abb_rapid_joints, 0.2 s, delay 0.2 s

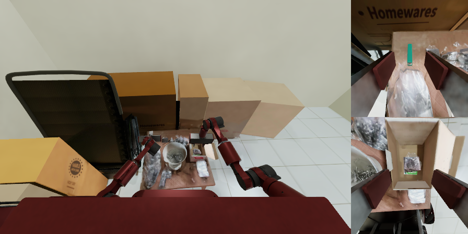R joints 139 -96 -105 -49 5 89 16, 590 -178 153, 15 0 -99, -2 -100 0, 64. L joints -102 -113 112 -65 41 54 -41, 672 185 135, 63 4 -77, 6 -100 -1, 46. Torso joints 270. Base. Camera 93 0 949, 71 0 -70, 0 -100 0
T_ROB_R: MoveAbsJ [139.0,-95.9,-104.9,-48.8,5.4,89.5,16.1], vmax, fine, tool0;
T_ROB_R: g_MoveTo 64.4;
T_ROB_L: MoveAbsJ [-102.5,-113.4,112.1,-65.1,40.8,54.4,-40.6], vmax, fine, tool0;
T_ROB_L: g_MoveTo 45.9;
Set_torso [269.9];
Set_base [0.0,0.0,0.0];

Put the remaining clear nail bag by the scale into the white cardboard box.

Stop;
